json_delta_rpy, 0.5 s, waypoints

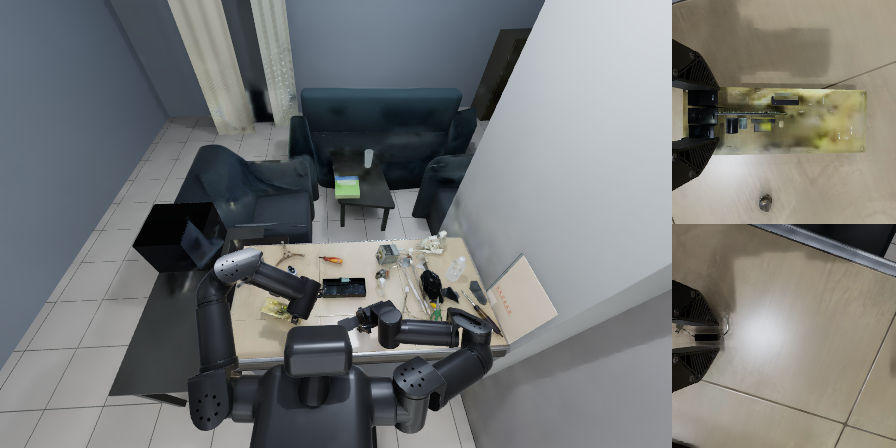R 323 -139 21, 17 16 -97, 91 36 22, 19. L 342 125 72, 6 22 -97, 96 -29 -1, 43. Camera -90 -58 1208, 64 2 -77, 2 -100 -1

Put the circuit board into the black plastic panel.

{"right": {"position": {"x": 0.0, "y": 0.1, "z": 0.1}, "grip": 0.20}, "left": {"position": {"x": 1.6, "y": -1.7, "z": 17.1}, "rotation": {"roll": -0.2, "pitch": -0.3, "yaw": 0.0}, "grip": 0.25}}
